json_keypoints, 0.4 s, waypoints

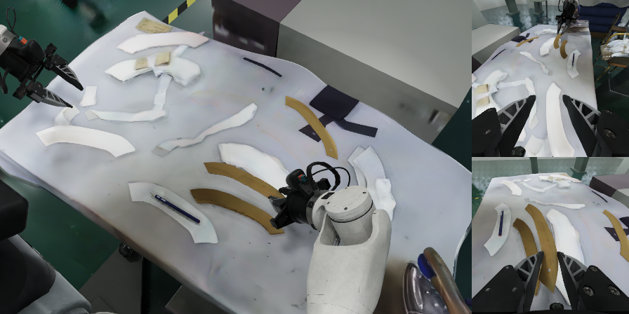R 461 -163 64, 18 70 -69, 97 -25 0, 28. L 368 337 151, 23 -69 -68, -95 -31 0, 50. Camera 43 -345 945, 43 31 -85, 58 -82 0
{"right": {"points": [438.6, -246.6, 147.4, 437.4, -156.7, 64.4, 483.7, -168.7, 64.5]}, "left": {"points": [340.7, 420.0, 233.1, 334.8, 325.9, 151.0, 401.3, 347.5, 151.3]}}

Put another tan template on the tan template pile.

{"right": {"points": [408.6, -245.4, 112.5, 406.7, -157.5, 29.1, 439.9, -163.4, 28.9]}, "left": {"points": [340.6, 420.0, 233.1, 334.4, 325.9, 151.0, 401.5, 347.6, 151.2]}}
